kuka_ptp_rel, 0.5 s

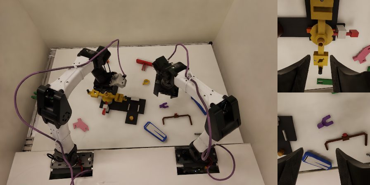R joints 29 91 77 -61 12 40, 281 -166 146, 32 -6 -94, -21 -98 -1, 63. L joints -25 109 100 -77 15 76, 328 144 149, -6 -25 -97, -98 20 0, 38. Camera -169 -24 945, 51 -1 -86, -4 -100 -1

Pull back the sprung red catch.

R: GRIP(63.4)
L: PTP_REL {A1 -1.47, A2 -3.32, A3 -2.83, A4 1.38, A5 -5.03, A6 -32.74}
L: GRIP(30.5)
